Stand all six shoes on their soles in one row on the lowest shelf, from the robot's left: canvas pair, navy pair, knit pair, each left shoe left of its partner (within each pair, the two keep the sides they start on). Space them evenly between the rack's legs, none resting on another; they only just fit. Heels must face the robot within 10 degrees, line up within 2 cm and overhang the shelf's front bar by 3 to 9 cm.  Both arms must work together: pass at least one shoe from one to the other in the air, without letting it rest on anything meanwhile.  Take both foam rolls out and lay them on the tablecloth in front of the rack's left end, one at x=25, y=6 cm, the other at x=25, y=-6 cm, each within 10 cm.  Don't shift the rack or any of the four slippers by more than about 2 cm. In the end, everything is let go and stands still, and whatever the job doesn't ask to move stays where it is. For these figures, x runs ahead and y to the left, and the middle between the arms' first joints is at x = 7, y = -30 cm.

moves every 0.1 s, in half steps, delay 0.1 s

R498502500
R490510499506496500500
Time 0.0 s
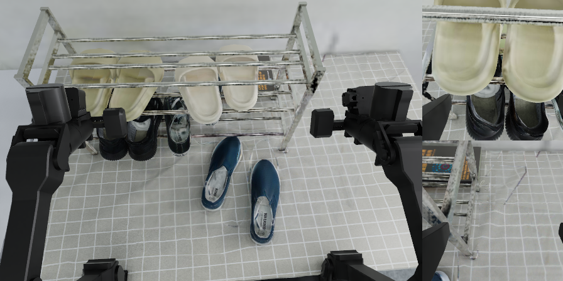C562 R580649353495564577600501506087 L431643348496566575600499506087

R478520501512492499500
R466530498516488499500
R460538494520486499500
R457546487522484499500
R453550483524484501500
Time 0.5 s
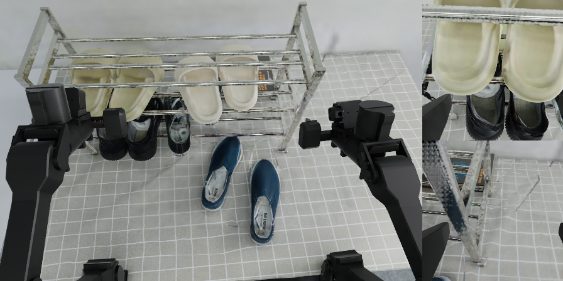C562 R572658352487552584599499516087 L431643348496566575600499506087

R455552477524484501500
R458552471524484501500
R464548470522484501500
R470542470518486503500
R479530475514490503500
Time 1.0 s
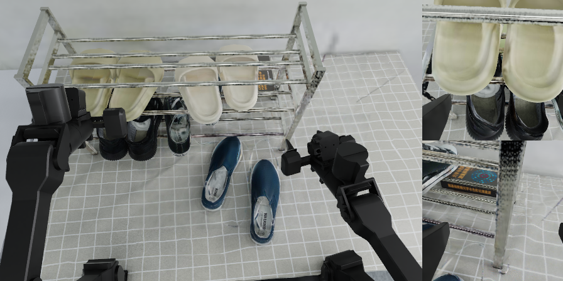C562 R562671345475535590596496528087 L431643348496566575600499506087

R487518483510494501500
R496506494
hold
hold
hold
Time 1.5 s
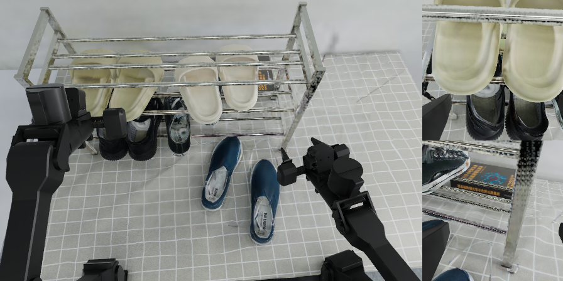C562 R560673343472532591595496531087 L431643348496566575600499506087

hold
R498500502
R492502506502498502500
R481504509506496504500
R475510513508494504500
R467512514510492507500
R463514512512490507500
R459514508513488509500
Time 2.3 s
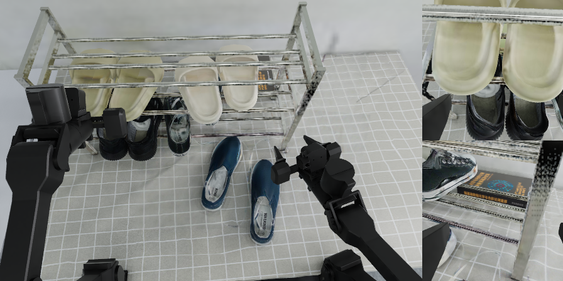C562 R554675346466524591593497535087 L431643348496566575600499506087

R460516502513488509500
R458514497513488509500
R460512492511490509500
R469512490510490509500
R473510486510490509500
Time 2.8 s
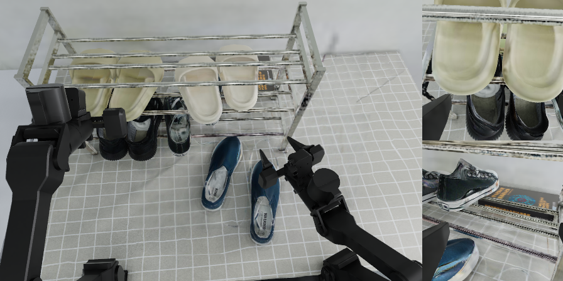C562 R545679345457511589590499544087 L431643348496566575600499506087

R479508487508492506500
R483506489506494506500
R490504493504496504500
R498502496
R500500500
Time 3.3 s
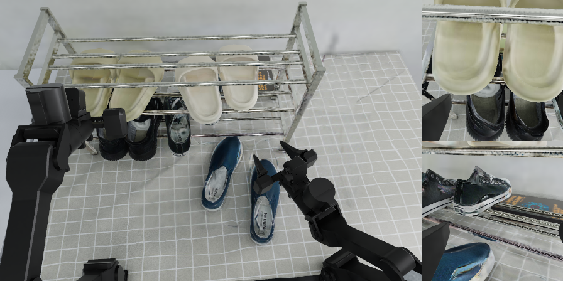C562 R541679343452504588588501548087 L431643348496566575600499506087

hold
hold
hold
R494498504
R483496517
R468494536498502500500
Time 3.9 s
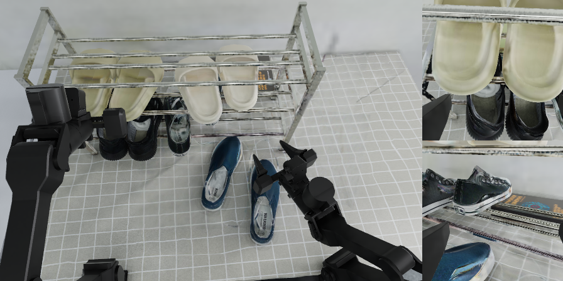C562 R540679344452505587587501548087 L431643348496566575600499506087

R453494551498504500500
R438500560496504500500
R426508566496504500500
R420516565496504500500
R416528561496504498500
